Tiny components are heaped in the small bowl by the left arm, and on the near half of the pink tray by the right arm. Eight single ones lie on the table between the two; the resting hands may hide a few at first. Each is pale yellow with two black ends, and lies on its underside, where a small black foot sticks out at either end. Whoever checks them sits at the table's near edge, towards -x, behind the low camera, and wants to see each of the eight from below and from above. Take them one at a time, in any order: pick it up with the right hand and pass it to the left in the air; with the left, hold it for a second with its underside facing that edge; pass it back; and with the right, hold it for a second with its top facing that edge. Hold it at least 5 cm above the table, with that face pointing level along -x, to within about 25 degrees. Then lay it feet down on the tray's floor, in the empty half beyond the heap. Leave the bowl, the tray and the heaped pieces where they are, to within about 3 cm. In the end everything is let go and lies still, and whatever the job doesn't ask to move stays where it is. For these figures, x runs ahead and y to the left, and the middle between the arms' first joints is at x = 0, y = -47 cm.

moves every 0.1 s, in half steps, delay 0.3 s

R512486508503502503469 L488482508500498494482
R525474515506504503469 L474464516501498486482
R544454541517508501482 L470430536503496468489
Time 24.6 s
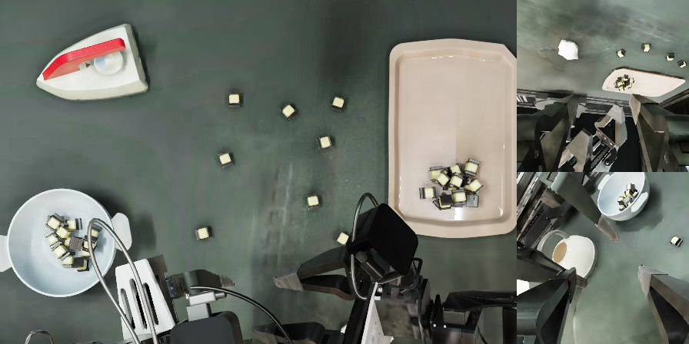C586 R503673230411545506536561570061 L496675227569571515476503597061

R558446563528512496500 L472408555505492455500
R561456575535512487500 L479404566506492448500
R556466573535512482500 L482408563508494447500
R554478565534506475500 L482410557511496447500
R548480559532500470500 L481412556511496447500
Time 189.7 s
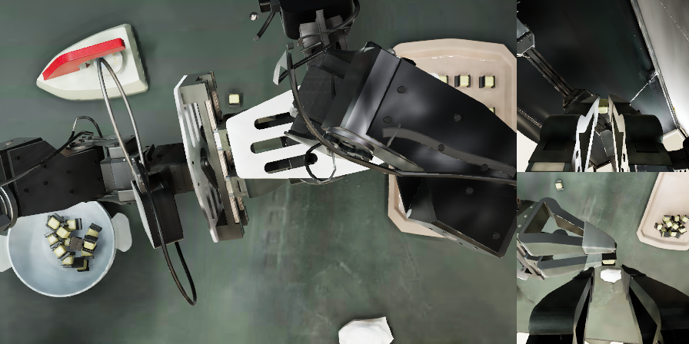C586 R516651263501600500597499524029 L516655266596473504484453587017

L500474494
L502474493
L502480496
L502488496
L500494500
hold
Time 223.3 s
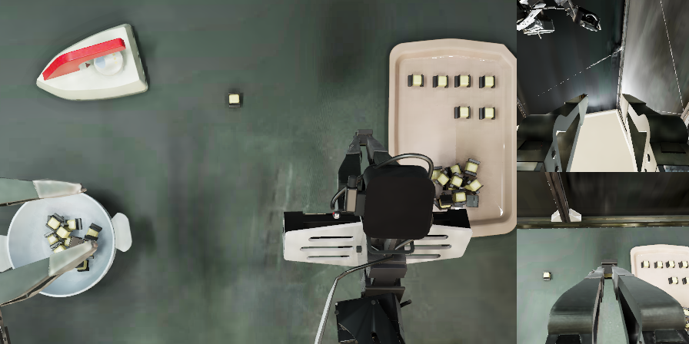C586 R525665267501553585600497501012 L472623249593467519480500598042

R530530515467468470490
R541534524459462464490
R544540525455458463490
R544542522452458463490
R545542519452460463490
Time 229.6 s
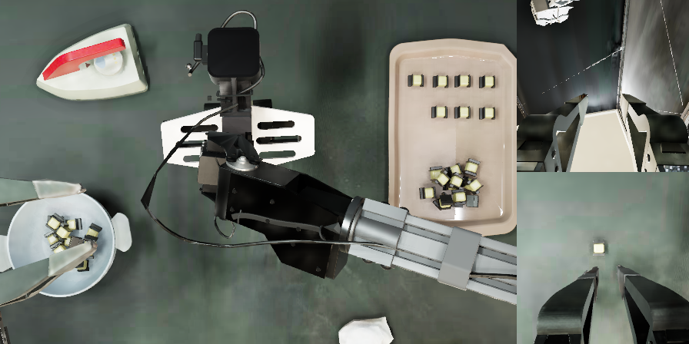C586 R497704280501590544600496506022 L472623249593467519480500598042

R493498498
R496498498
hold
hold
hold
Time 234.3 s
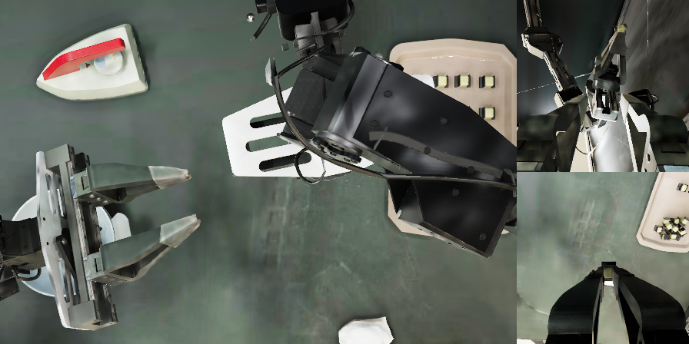C586 R515653264503600501597497523012 L490646254591470529480530593042

R497492497 L574494522493500495500
R497494497 L557484515
R499494499 L543480512
R499496499 L539478510
R500496500 L534480507
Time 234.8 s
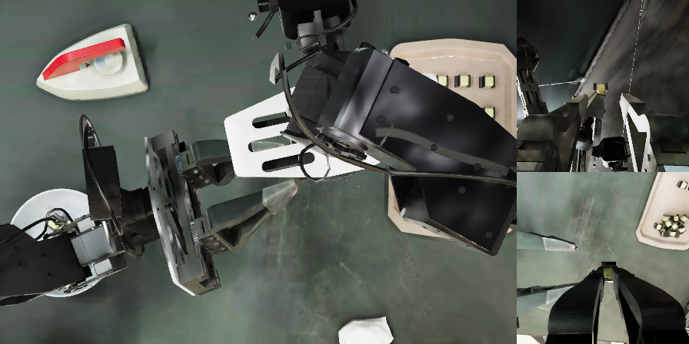C586 R515652263502600500597498523012 L509655261589472535480546587042

R500496500 L528480504
L516484499
L510486496
L506488495
L503486494
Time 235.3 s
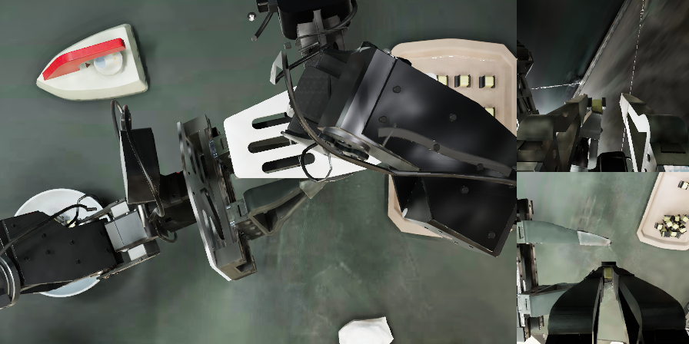C586 R515651263502600500597498524012 L516653264589472535480546587042

L503486494
L503486492
L503486494
L502488496
L500490497
L499490499
L499492499
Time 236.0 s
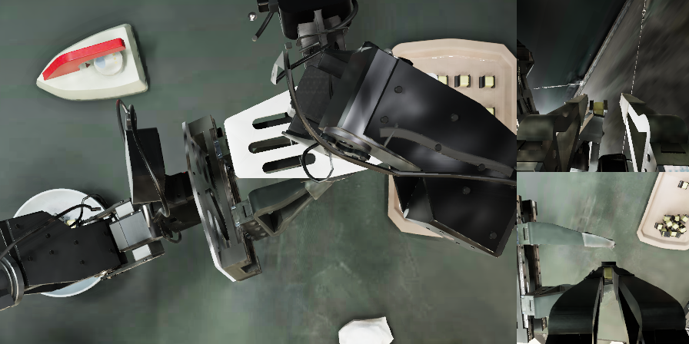C586 R515651263502600500597499524012 L517653263590472535481546587042

L499492499
L499494499
L500496500
hold
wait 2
L499500501499500499466
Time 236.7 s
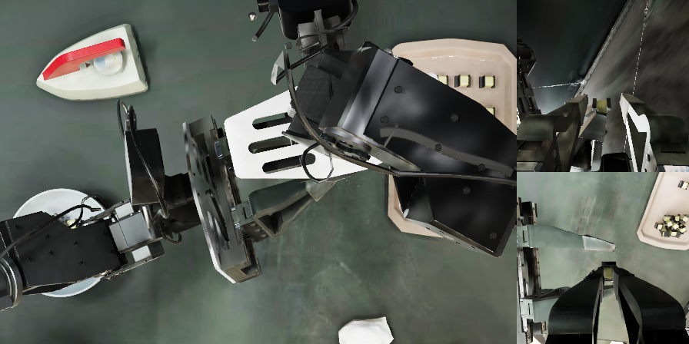C586 R515651263502600500597499524012 L517652263589471534481546587042

L499500501499500499466
L499500501500500500479
L499502501500500500492
L499502501500500500492
L499502501500500500492
hold
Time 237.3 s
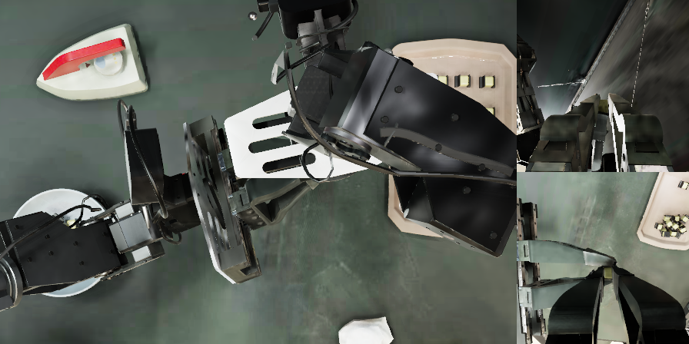C586 R515651263501600500597499524012 L517652263589471534482546587017

hold
hold
hold
hold
R500500500500500500518
R500500500500500500518
R500500500500500500514
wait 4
L502524490496500501490
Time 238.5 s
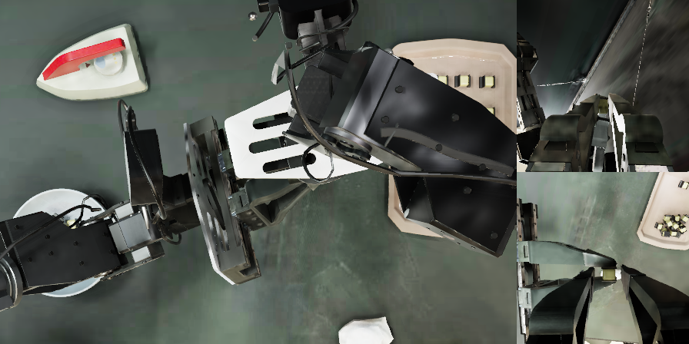C586 R515651263501600500597499524029 L517651263589470534483546587017

L505548479490500501490
L499554479462506500490
L494552481435514497490
L486540494421514497490
L483522499421514494490
L480514499421514494490
L482512501421514494490
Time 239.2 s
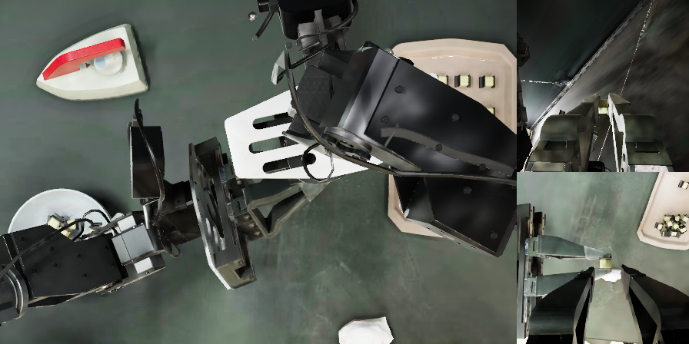C586 R515651263501600500597499524029 L516658260590478537488569571017

L480514508431510496490
L481514509443508498490
L484510506459506500490
L487508504470506500490
L490506504484502501490
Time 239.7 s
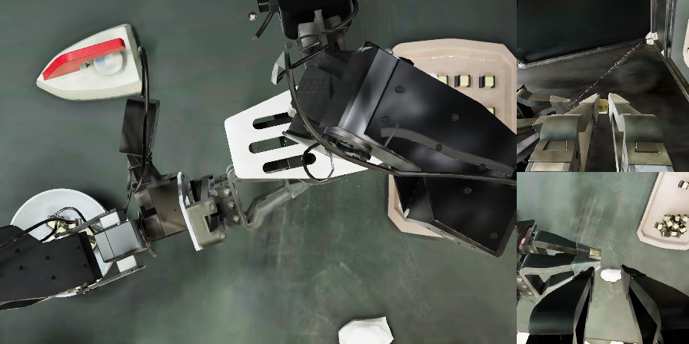C586 R515651263501600500597499524029 L513661260593495535498598518017

L493504504
L494504503
L494504503
L496502504
L497502503
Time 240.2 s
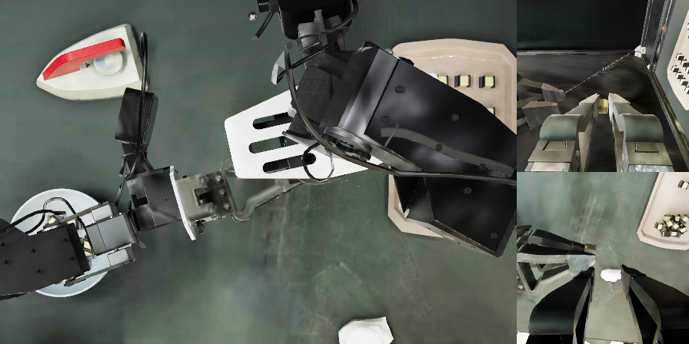C586 R515651263501600500597499524029 L512662260594501533499600500017

hold
hold
hold
hold
hold
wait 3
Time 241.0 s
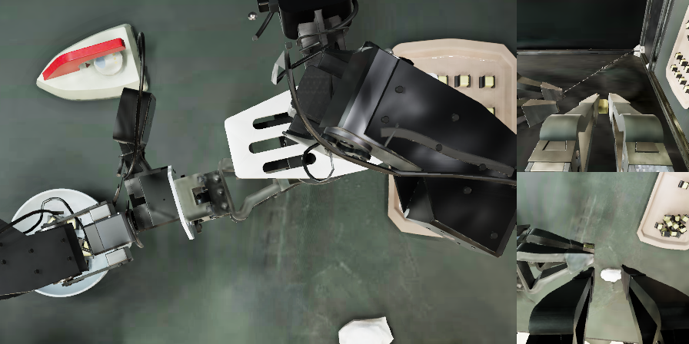C586 R515651263501600500597499524029 L512662260594501533499600500017

hold
hold
hold
hold
hold
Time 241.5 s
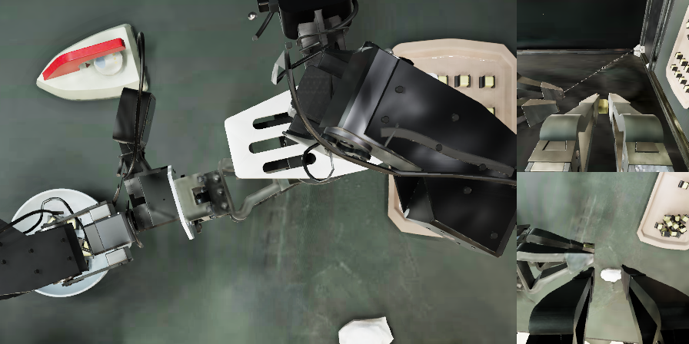C586 R515651263501600500597499524029 L512662260594501533499600500017

hold
L501498504520500501490
L503498506538498503490
L504502510558496507490
L507510510568496508490
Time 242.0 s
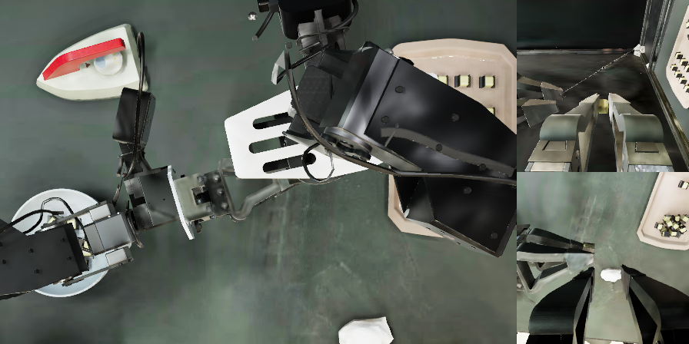C586 R515651263501600500597499524029 L512662260594500533499600502017

L508512514573494509490
L509508516576494509490
L512504513576496509490
L514502512576496509490
L512504510576496509490
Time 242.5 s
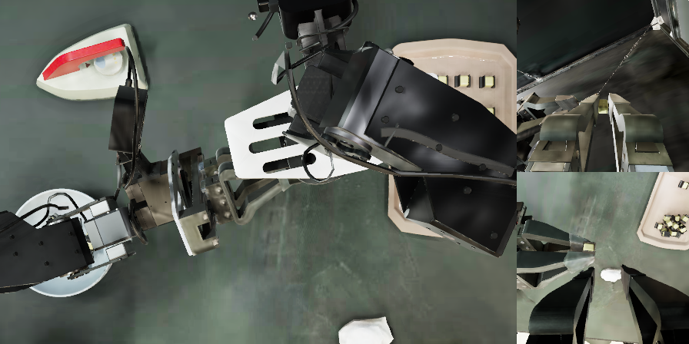C586 R515651263501600500597499524029 L512660262594488533493586550017

L511504512578496507490
L512506513578498507490
L512506513576498509490
L511504515576496509490
L511504512576496509490
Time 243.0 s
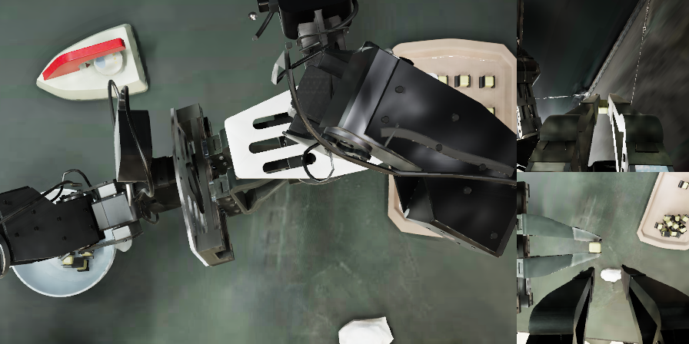C586 R515651263501600500597499524029 L513659265594475524486539591017

L511502509576498509490
L511502509575498507490
L511490503555498507490
L512480495538498506490
L510472488518500502490
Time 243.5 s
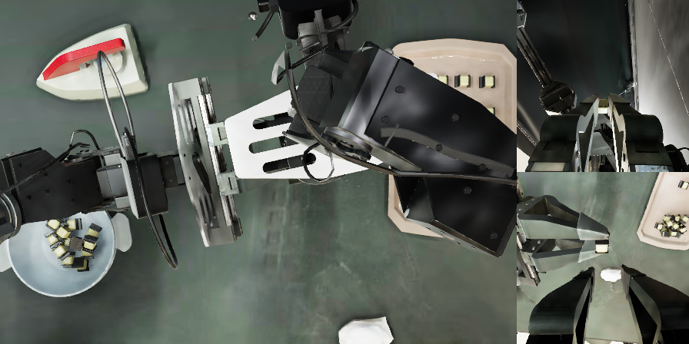C586 R515651263501600500597499524029 L514658267595471509483476595017

L508460485507502499490
L509462486
L509470486
L509478486
L509484486
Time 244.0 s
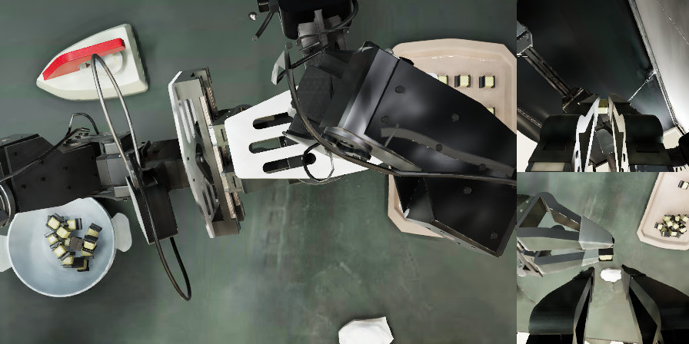C586 R515651263501600500597499524029 L515655267596472504483453586017

L507488490
L507490490
L507490493
L507490493
L506492495
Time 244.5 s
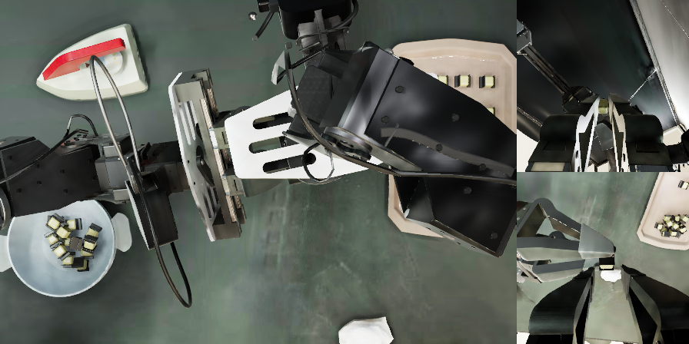C586 R515651263501600500597499524029 L516653266596473504483452586017

L503494497
hold
hold
hold
hold
R500500500500500500471
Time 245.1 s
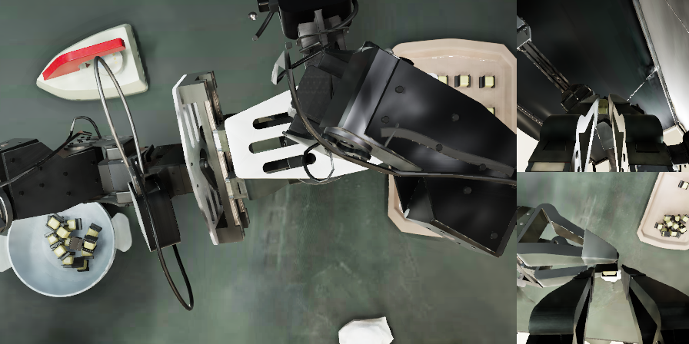C586 R515651263501600500597499524029 L516652265596472503483454587017

R500500500500500500471
R500500500500500500484
R500500500500500500488
R499500499500500500488
R500500500500500500488
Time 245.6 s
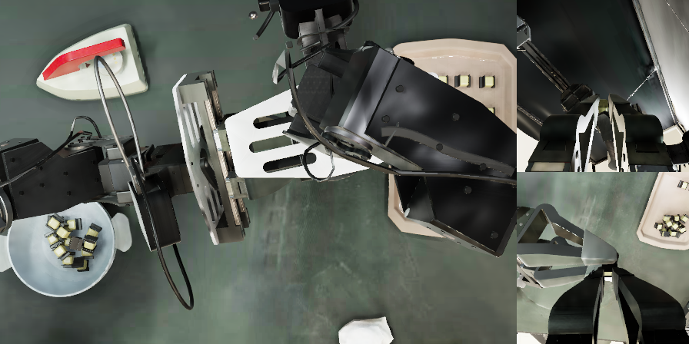C586 R515651263502600500597499524012 L516652265596472503483454587017

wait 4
L500500500500500500526
L500500500500500500526
L500500500500500500519
hold
hold
hold
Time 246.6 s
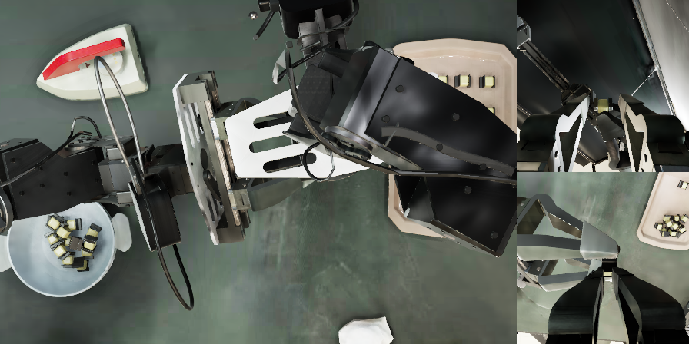C586 R515651263502600500597499524012 L516652265596472503483454587040

hold
L475508499
L451516497
R504508502514502501490 L407502490490498498500
R510516505530506503490 L373484489482496498500
R517526501551508505490 L368448477471496495500
R521534497565510506490 L375428468462498494500
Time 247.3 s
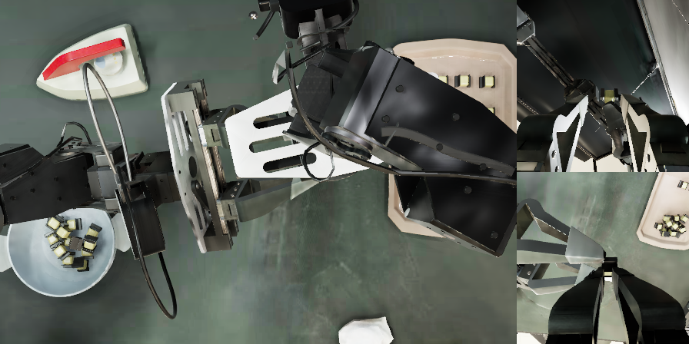C586 R516651264501600501597498523012 L512652263596471502484455588042

R524538500573510506490 L388416461459498494500
R527542503575508505490 L395416463458496495500
R527542505573508503490 L411432471463496498500
R527542505572508502490 L426448476467496500500
R524536505564504501490 L450474487476496503500
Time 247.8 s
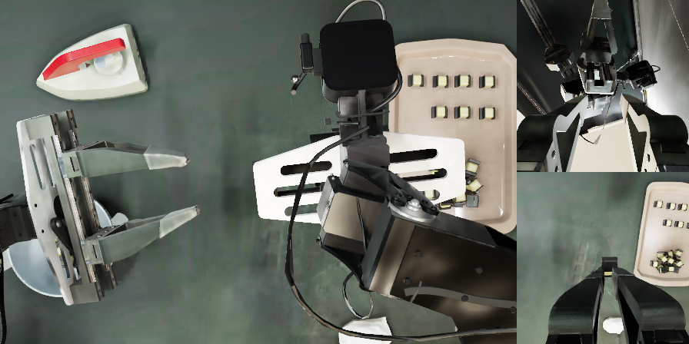C586 R520657265499591542599496511012 L486634255593466509483478596042

R521530505555502498490 L466490493481496503500
R515522505543502496490 L486508499488498505500
R513520502534502496490 L500520503493498507500
R508520500519500494490 L507528507494498508500
R504520499509498492490 L508528509495500507500
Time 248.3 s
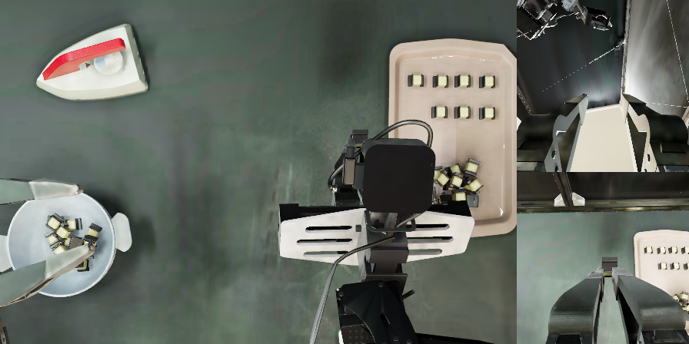C586 R524663266500562578600499501012 L472620249592464517480497598042

R501518499505498493490 L508526509495500507500
R503518497505498493490 L508528509495498507500
R503518497503498492490 L508524509497498506500
R502518496503498492490 L504516507
R502512496 L503506503
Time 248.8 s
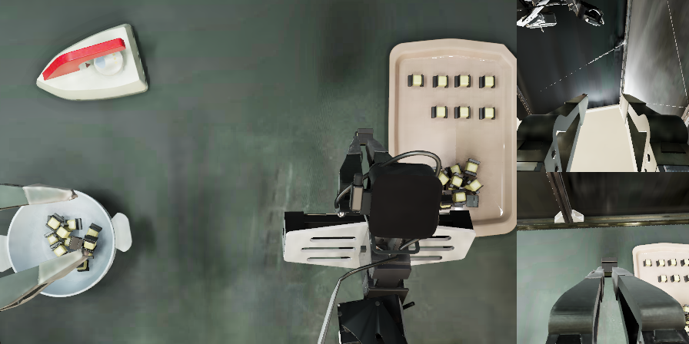C586 R525663267500554584600500500012 L471620248592465518481499598042

R501508499 L501504501
R501504499
hold
hold
hold
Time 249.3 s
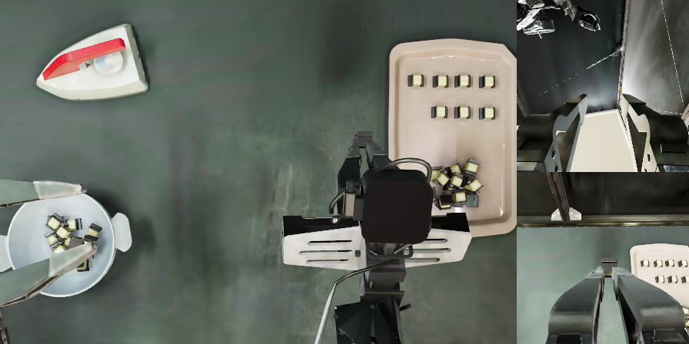C586 R525665266501553585600497501012 L472623249593467519480499598042

hold
hold
hold
hold
hold
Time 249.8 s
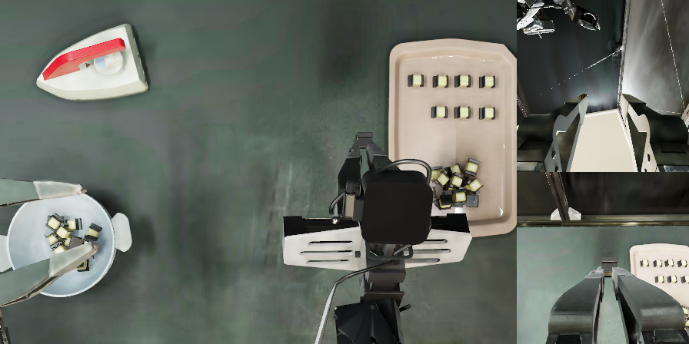C586 R525665266501553585600497501012 L472623249593467519480499598042

hold
hold
hold
R505510506489490491490
R514520509480480481490
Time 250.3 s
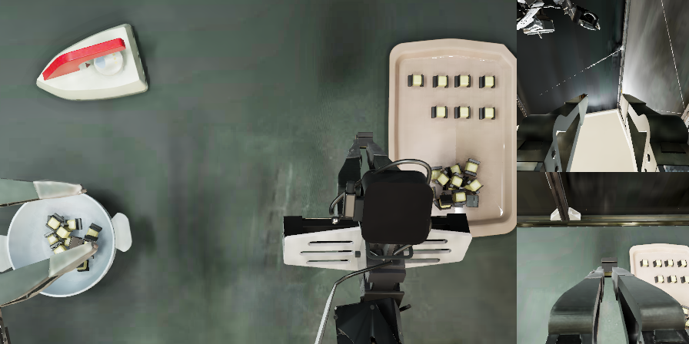C586 R525665266501553585600496501012 L472623249593467519480499598042

R523530519467468470490
R531534525459462467490
R534538526453460464490
R534540523453458464490
R532538520453458464490
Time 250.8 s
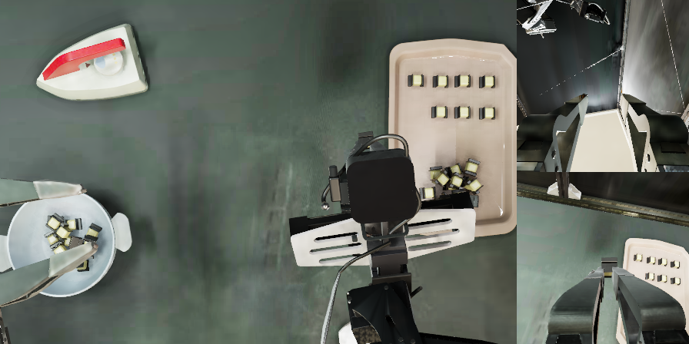C586 R527670267498564577597481518012 L472623249593467519480499598042

R532538520453458464490
R527536521452460465490
R523536522452462465490
R523536522453462464490
R523536522453460464490
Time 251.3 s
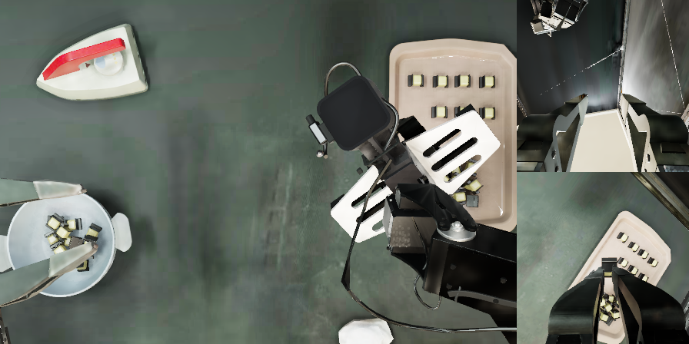C586 R536680272502587550572464560012 L472623249593467519480499598042

R523534522453460464490
R523536522453460464490
R523538522455460463490
R524544524453458461490
R520558522460464469490
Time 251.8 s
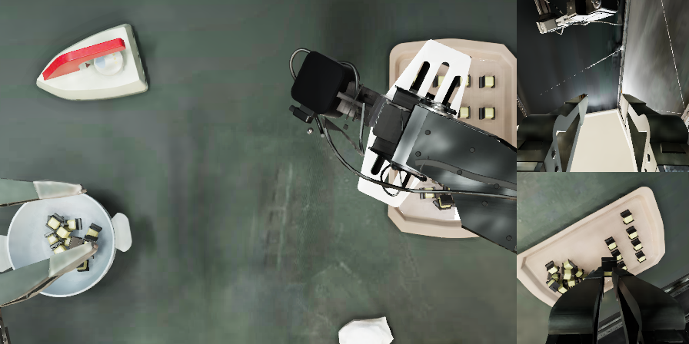C586 R543689277522596520533474590012 L472623249593467519480499598042

R518570519467472473490
R507562513481486488490
R500548508492496497490
R493534507
R493528507
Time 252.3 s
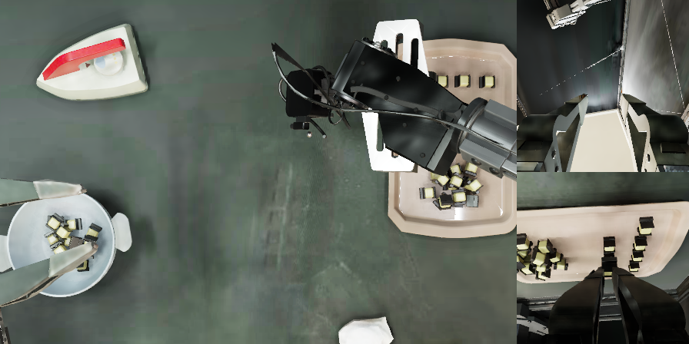C586 R549703281546589501501498600012 L472623249593467519480499598042

R494522505
R496516504
R497508503
hold
hold
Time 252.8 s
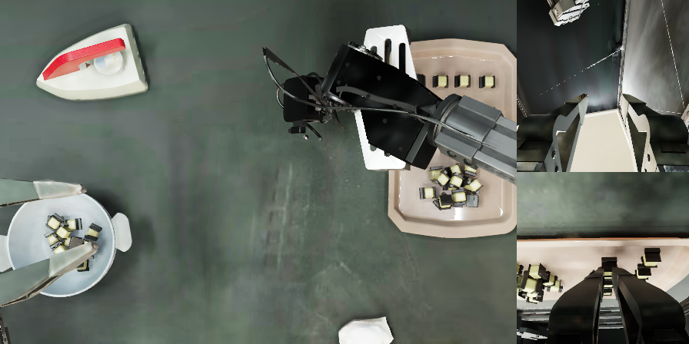C586 R549711281548588500499500600012 L472623249593467519480499598042

hold
hold
hold
hold
hold
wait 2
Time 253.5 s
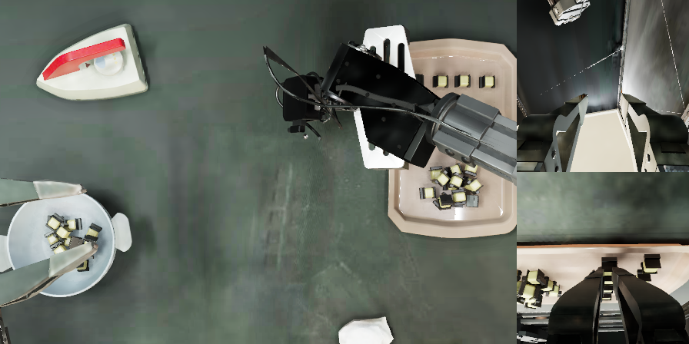C586 R549712282547588500500500600012 L472623249593467519480499598042

hold
hold
hold
R499496501501500501514
R499496501501500501511
R499496501500500500508
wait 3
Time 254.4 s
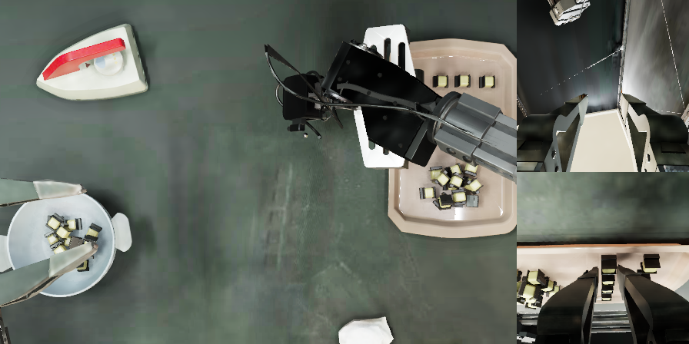C586 R549712282546589500500500600022 L472623249593467519480499598042

R499476501
R499450501
R500406497502498520500
R500376492501498537500
R504382483503498557500
R509406478501500567500
R508434479502500564500
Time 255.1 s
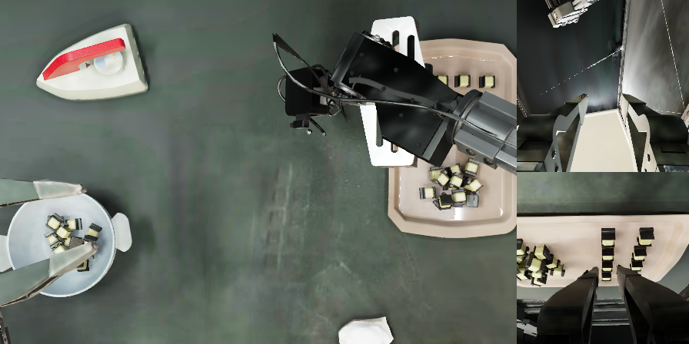C586 R549701281541591500500500600022 L472623249593467519480499598042

R505452479499500555500
R504472480498500540500
R501484483497500527500
R500498489497500514500
R500508492496500504500
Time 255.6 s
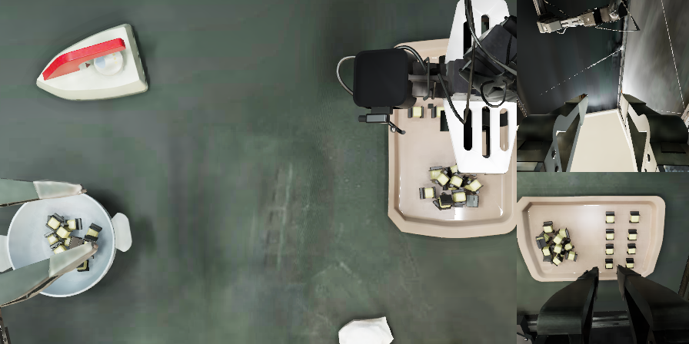C586 R550681279496600503500497600022 L472623249593467519480499598042

R499514493
R500516494
R500516494
R500516494
R500514497
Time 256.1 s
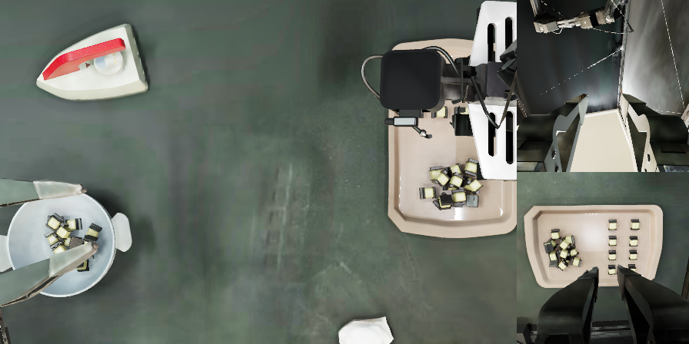C586 R550678277487599503500497600022 L472623249593467519480499598042

R500510497
R499508499
R499506499
hold
hold
hold
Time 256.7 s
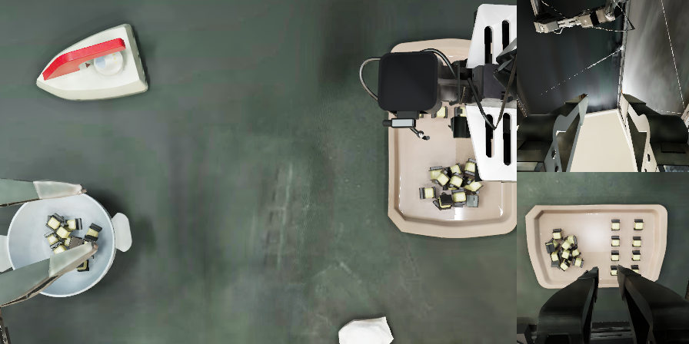C586 R550680277487599502500498600022 L472623249593467519480499598042

hold
hold
hold
hold
hold
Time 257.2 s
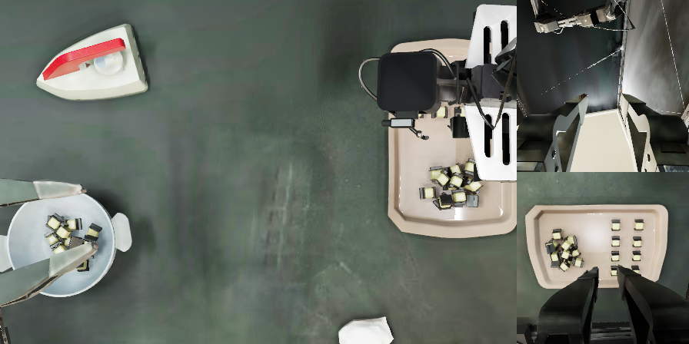C586 R550680277488599502500498600022 L472623249593467519480499598042

hold
hold
hold
hold
hold
